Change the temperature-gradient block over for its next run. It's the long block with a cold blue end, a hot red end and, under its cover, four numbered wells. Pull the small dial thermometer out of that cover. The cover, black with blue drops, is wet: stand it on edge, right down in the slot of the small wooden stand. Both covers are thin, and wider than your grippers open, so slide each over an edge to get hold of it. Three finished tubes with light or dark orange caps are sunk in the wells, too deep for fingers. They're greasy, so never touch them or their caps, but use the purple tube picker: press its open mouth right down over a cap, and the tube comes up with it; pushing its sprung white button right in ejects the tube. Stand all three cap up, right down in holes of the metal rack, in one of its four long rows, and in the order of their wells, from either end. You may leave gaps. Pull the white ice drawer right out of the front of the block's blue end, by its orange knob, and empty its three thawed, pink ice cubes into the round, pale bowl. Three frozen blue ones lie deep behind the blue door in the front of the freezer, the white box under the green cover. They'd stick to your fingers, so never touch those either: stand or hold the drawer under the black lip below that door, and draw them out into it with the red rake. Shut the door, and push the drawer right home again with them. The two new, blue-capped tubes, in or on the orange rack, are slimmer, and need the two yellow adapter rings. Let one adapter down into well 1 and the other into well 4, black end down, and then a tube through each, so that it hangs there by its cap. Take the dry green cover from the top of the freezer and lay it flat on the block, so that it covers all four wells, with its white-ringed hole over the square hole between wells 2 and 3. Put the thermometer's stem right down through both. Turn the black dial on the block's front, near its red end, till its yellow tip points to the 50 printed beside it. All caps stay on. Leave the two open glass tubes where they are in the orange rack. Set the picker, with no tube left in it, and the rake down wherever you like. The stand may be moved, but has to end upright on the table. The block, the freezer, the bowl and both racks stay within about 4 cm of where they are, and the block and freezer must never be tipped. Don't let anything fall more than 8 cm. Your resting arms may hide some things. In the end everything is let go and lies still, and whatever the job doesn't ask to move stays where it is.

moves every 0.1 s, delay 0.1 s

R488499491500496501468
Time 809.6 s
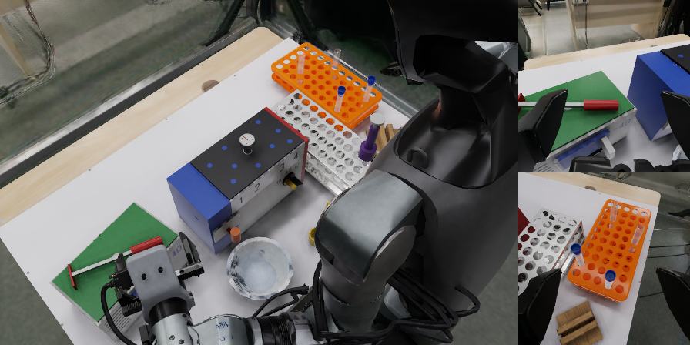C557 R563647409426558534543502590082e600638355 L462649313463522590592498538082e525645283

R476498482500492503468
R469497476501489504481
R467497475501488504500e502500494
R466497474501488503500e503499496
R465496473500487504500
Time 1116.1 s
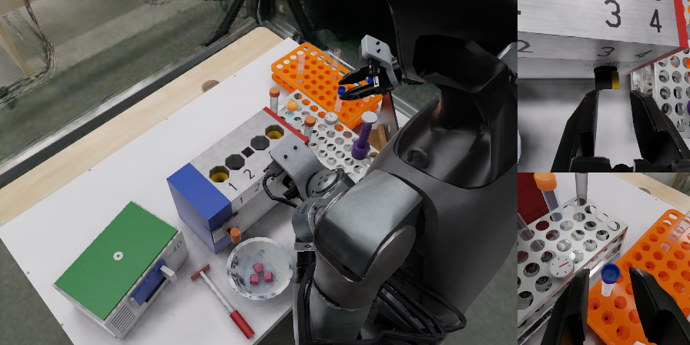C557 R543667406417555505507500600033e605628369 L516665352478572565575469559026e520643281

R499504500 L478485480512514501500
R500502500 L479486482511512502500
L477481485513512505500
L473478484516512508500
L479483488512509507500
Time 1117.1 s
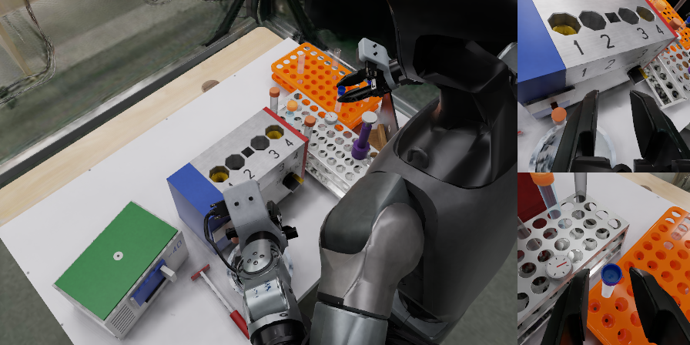C557 R542668406417556505507500600033e604628369 L499656334496547588594472520026e514617255

L465472494514510518500
L473479496509507513500
L477483498506505510500
L479485500505505508500
L480487501505504507500
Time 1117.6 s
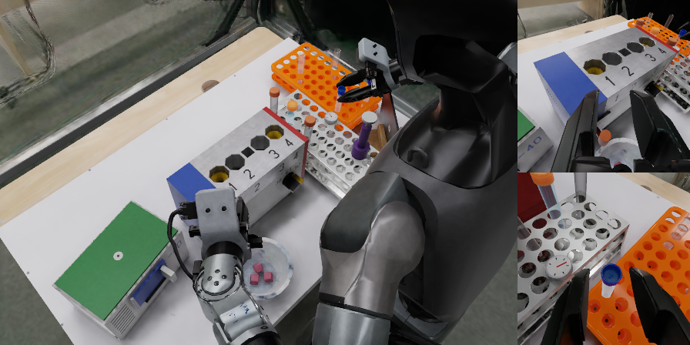C557 R542668406417556505507500600033e604628369 L488647332499533594599489505026e514615254

L482489500504503506500
L485490500503502505500
L487491500502501504500
L488491500502501504500
L489491500503501503500
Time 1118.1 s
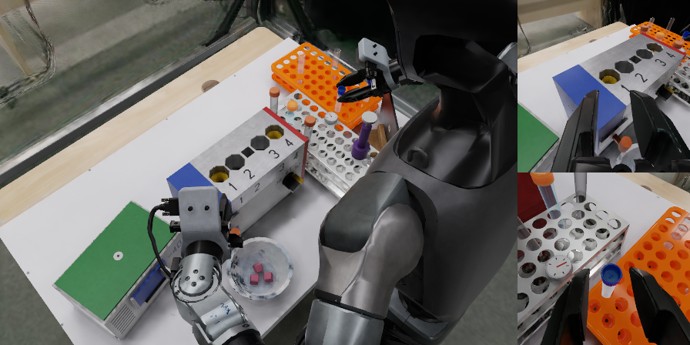C557 R542668406417556505507500600033e604628369 L482645332500530595600495501026e511616255

L489490500503502504500
L489491500503501503500
L492492500502501503500
L494493499
L496494499
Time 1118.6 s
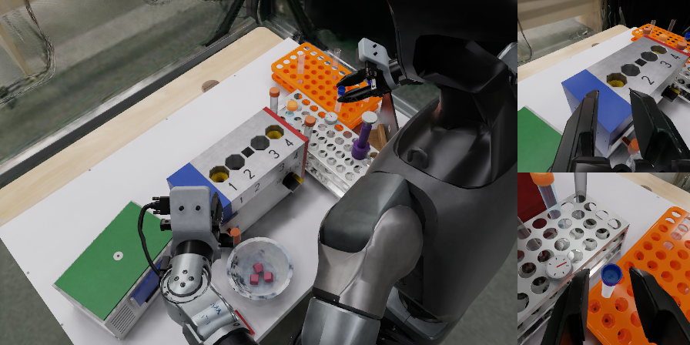C557 R542668406417556505507500600033e604628369 L480644332501528596600498499026e510617256

L496494500
L496494500
L496494500
L496494500
L497494500
L497494500
L497494500
L497494500
L497494500
L497494500
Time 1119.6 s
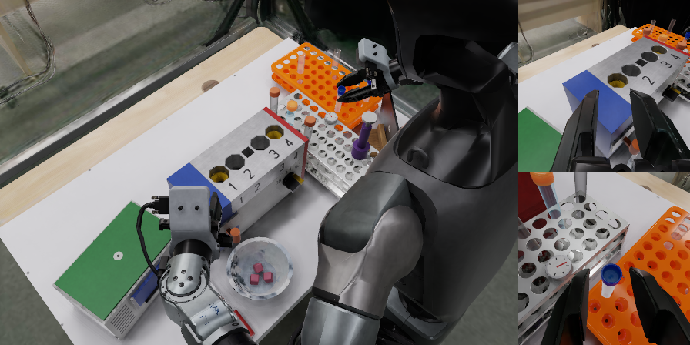C557 R542668406417556505507500600033e604628369 L479644332501528596600498499026e510617256

L498495500
L498495500
L498495500
L498495500
L498495500
L498495500
L498496500
L499498500
